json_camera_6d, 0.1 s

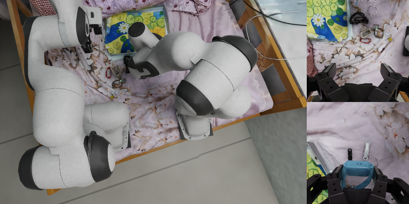R -9 -213 1142, 17 19 97, -35 93 -12, 53. L -270 -261 927, -2 17 99, 12 98 -16, 85. Camera 1214, 0 -16 -99
{"right": {"position": [-0.009, -0.213, 1.142], "rotation": [0.920, 0.323, -0.223, -0.355, 0.927, -0.120], "gripper": 0.053}, "left": {"position": [-0.270, -0.261, 0.927], "rotation": [0.993, -0.111, 0.038, 0.115, 0.980, -0.164], "gripper": 0.085}}

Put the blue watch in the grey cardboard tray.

{"right": {"position": [0.001, -0.265, 1.150], "rotation": [0.918, 0.326, -0.226, -0.362, 0.921, -0.140], "gripper": 0.013}, "left": {"position": [-0.270, -0.261, 0.927], "rotation": [0.993, -0.111, 0.038, 0.115, 0.980, -0.164], "gripper": 0.085}}
